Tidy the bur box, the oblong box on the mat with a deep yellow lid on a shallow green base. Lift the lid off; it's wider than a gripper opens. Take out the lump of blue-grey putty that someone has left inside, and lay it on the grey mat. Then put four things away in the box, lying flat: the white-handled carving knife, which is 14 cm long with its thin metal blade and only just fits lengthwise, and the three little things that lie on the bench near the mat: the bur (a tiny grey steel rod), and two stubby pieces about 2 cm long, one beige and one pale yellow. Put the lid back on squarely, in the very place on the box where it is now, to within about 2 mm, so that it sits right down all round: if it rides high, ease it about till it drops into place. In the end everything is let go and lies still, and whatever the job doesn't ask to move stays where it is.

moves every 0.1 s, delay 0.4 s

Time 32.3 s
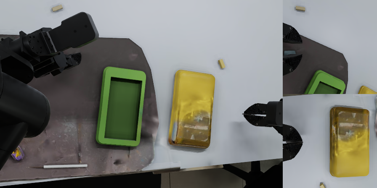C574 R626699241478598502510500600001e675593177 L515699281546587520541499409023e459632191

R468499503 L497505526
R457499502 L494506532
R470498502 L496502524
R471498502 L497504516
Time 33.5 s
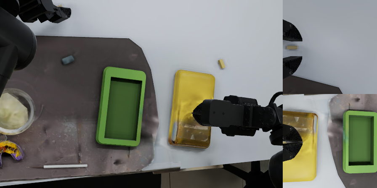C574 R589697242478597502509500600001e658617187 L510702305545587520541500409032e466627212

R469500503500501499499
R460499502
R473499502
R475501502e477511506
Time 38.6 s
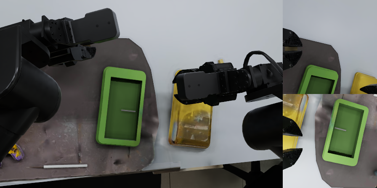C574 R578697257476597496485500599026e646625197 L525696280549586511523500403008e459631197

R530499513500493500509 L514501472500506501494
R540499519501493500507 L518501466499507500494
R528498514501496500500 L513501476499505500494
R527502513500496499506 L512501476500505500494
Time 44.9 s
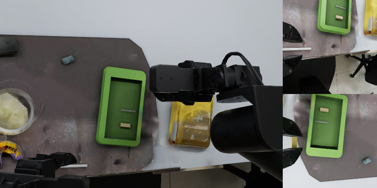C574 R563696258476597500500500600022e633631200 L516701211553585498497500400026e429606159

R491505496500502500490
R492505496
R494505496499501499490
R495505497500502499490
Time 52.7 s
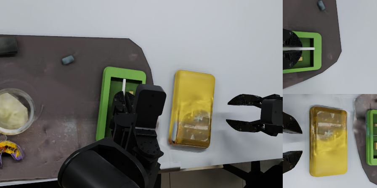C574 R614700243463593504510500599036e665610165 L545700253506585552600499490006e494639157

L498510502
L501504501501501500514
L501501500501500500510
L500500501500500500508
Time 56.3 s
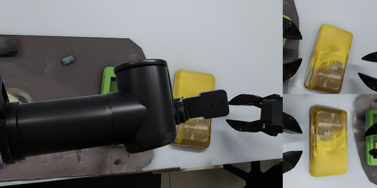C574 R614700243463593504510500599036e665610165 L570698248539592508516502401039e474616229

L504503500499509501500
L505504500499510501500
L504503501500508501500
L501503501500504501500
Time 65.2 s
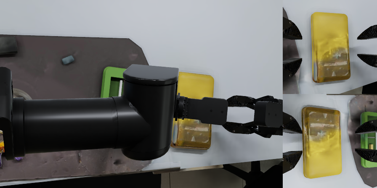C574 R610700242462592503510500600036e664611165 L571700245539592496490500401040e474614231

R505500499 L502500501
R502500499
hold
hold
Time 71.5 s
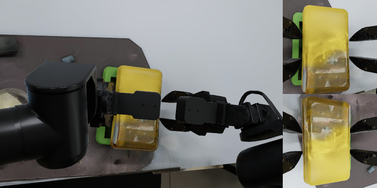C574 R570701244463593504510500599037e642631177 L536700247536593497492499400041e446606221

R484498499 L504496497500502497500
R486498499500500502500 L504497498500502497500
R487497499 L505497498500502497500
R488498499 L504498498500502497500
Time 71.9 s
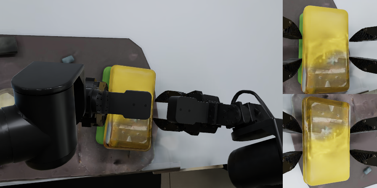C574 R566701244463593504510500599037e640632179 L532700247536593497493499400041e443604219

R489499499 L504499498
R490498499 L505499498
R491497498 L506498498
R491497498 L506497497
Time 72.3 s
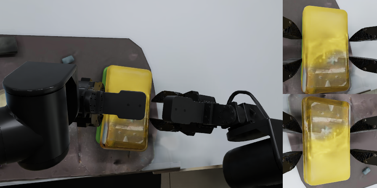C574 R564702244463593504511500599037e638633179 L531701247537593496492499400041e442603218

R491497498 L506497497
R492497498 L506497497
R492497498 L507497497
R492497498 L507497497
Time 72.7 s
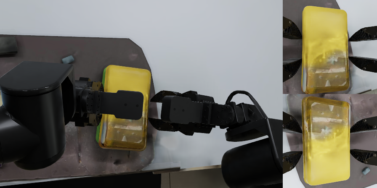C574 R564702244463593504511500599037e638633179 L530701248538593497492500400041e441603218

R492497499 L507497497
R492497498501499502500 L507497497501501498500
R492497497502499501500 L507498496502501498500
R492498496502498501500 L507498495502501498500
R492498496502498502500 L506499494502502498500
R492500496 L507500495
R493501497 L507500496
R494501498 L508501497
R494502498 L508501497
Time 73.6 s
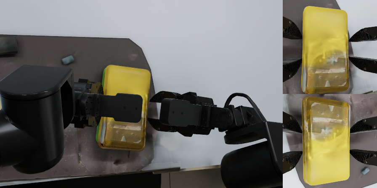C574 R563702244463593506511497599037e638633178 L530701247538593499492502400041e441603217

R493502498 L507502497
R493501499 L507501498
R493500499 L507500498
R493499499 L507500497
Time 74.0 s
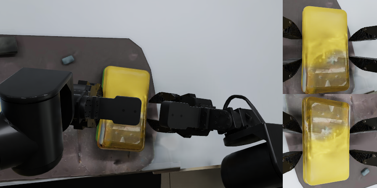C574 R563704244462592507510497599037e638633177 L530703247538593500491503400041e440604217

R493499498 L507499497
R493498498 L507498497
R493498498 L507498497
R493498498 L507498497
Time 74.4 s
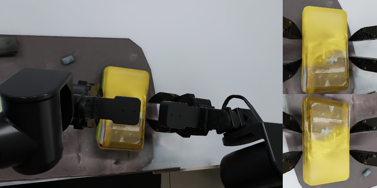C574 R563705244462592507510497599037e638633177 L530704247538593500491503400041e441604217

R493498498 L507498497
R493498498 L507498497
R493498498 L507498497
R493498498 L507498497
R495499498 L505498498500501499500
R498499499500500501500 L503499500
R500500499 L501499501500500500500
R502501500 L499499501
R505500500 L497499502
R508500500 L494499503
R507491499 L493491502
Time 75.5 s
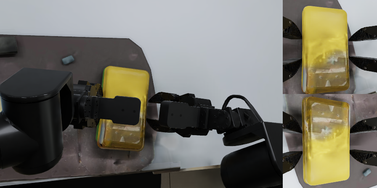C574 R563705244462592507510497599037e638633176 L530704247538593500491503400041e441604216

R504482498499500500500 L494483502499501500500
R504472499498500501500 L495473502498502499500
R506467501498500501500 L493468504498501498500
R508466503500500503526 L491468504499500497524
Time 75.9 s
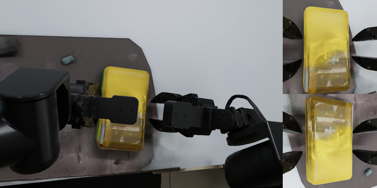C574 R565705244462592507510497599037e640632176 L528704247538593499491503400041e440603216

R509468502502500505526 L491470505500500495524
R510474500501500505536 L492474504500500495534
R509478499500500504524 L492478503500500496523
R506487500501500502515 L497487502500500498514
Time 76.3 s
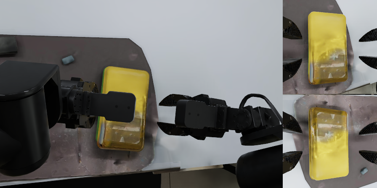C574 R567694242460592503510501599040e643630177 L525694247540592496490499400043e435598215

R502495500501500500506 L499494502500500499505
L501498501
L501498501
hold
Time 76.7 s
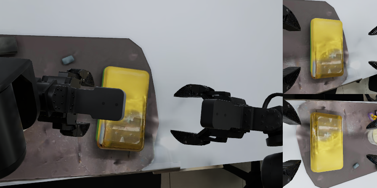C574 R571685243455589504510500599076e647628175 L522685248545589495490499400077e430593211

hold
hold
hold
hold
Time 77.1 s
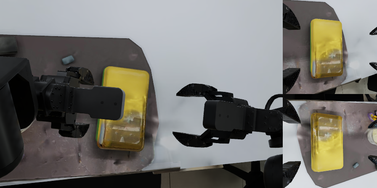C574 R571684242455589504510500599079e648627174 L522684248545589495490499400080e430592210

hold
hold
hold
hold
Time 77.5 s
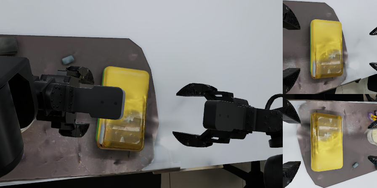C574 R571684243455589504510500600079e648627175 L522684248545589495490500400080e430592210

hold
hold
hold
hold
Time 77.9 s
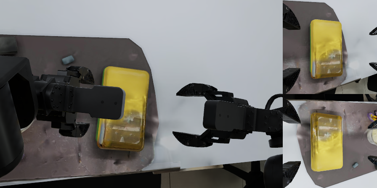C574 R571684243455589504510500600079e648627175 L522684248545589495490500400080e430592210

hold
hold
hold
hold
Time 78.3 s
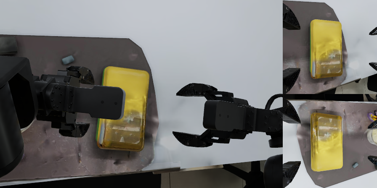C574 R571684243455589504510500600079e648627175 L522684248545589495490500400080e430592210

done
